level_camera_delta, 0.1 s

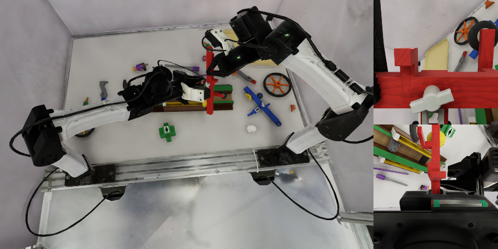R 70 565 400, -64 76 13, -65 -44 -62, 14. L 38 618 393, 82 32 48, 4 79 -61, 20. Camera 885, -1 93 36, 100 2 0

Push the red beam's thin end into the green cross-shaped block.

R504490498500500502486 L494499502499497501522
